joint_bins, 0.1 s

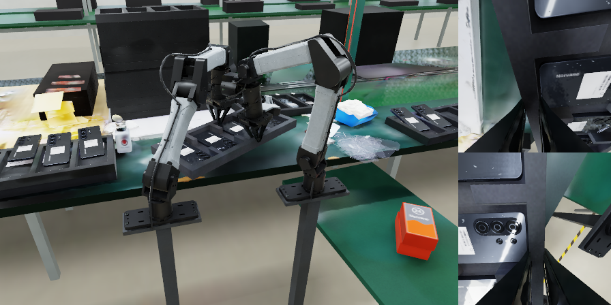R joints 38 83 62 -72 9 100, 195 -111 117, 6 -16 -99, -88 -48 3, 20. L joints -35 138 135 -91 -2 33, 372 -23 112, -3 5 -100, -92 -38 0, 22. Camera -754 239 646, 83 -22 -50, -26 -97 0

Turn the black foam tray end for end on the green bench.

128 128 128 128 128 128 0 128 127 127 129 128 128 0
